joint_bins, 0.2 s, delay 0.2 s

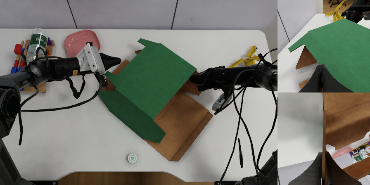R joints -8 114 -58 70 51 80, 381 -202 72, 27 70 -66, -66 64 40, 3. L joints -7 117 -61 81 -56 -40, 413 65 139, 34 -88 -34, -93 -36 1, 0. Camera -5 2 856, 39 -1 -92, 0 -100 1

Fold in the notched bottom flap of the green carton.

132 125 130 128 121 115 0 128 128 128 128 128 128 0
